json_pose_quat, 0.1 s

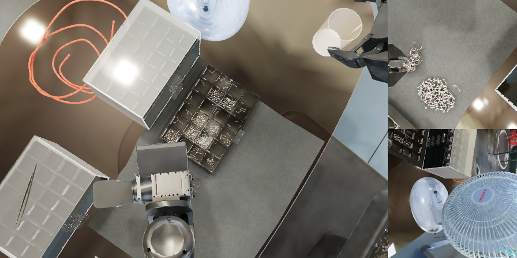R 196 -349 234, 82 10 -56, 14 -99 4, 105. L 283 60 50, 0 -1 -100, 62 -79 0, 8. Camera 234 52 976, 9 -13 -99, -84 -55 0
{"right": {"position": [0.196, -0.349, 0.234], "rotation": [0.017, -0.880, -0.072, -0.468], "gripper": 0.105}, "left": {"position": [0.283, 0.060, 0.050], "rotation": [0.003, 0.945, 0.328, -0.001], "gripper": 0.008}}

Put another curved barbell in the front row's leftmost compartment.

{"left": {"position": [0.276, 0.036, 0.049], "rotation": [0.002, 0.970, 0.245, -0.001], "gripper": 0.000}}
